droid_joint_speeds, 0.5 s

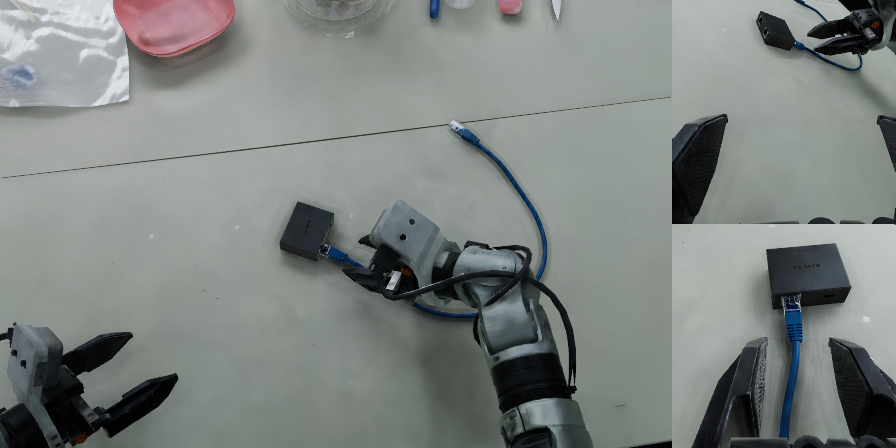R joints -47 -35 18 36 17 13 56, 382 -118 26, 44 71 -54, 84 -54 -1, 35. L joints -6 36 11 -21 -48 50 -38, 273 102 71, 55 -79 -28, -63 -61 48, 85. Camera 79 -61 758, 43 -4 -90, -8 -100 1

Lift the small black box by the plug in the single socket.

[0.00, 0.00, 0.00, 0.02, 0.00, -0.01, 0.00, 0.60, 0.00, 0.00, 0.00, 0.00, 0.00, 0.00, 0.00, 0.00]
